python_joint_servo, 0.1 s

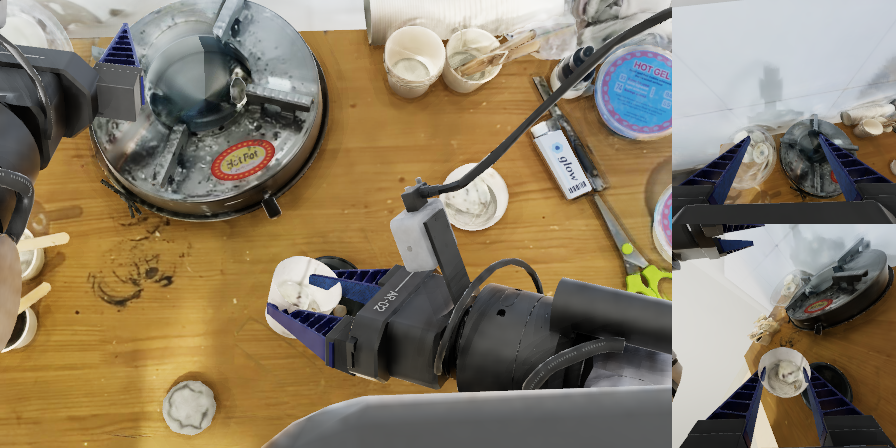R joints -6 -43 47 -119 -61 22 -85, 246 48 107, 36 85 -37, 54 -52 -66, 53. L joints -8 10 7 -138 15 84 93, 440 214 222, 80 -14 -58, -18 -98 -1, 103. Camera 148 19 880, 19 -1 -98, -5 -100 0
right.servo_j([-0.100, -0.744, 0.824, -2.085, -1.070, 0.385, -1.489])
right.gripper.move(0.053)
left.servo_j([-0.146, 0.169, 0.118, -2.403, 0.269, 1.460, 1.618])
left.gripper.move(0.103)

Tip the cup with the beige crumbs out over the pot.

right.servo_j([-0.088, -0.764, 0.824, -2.087, -1.098, 0.370, -1.487])
right.gripper.move(0.046)
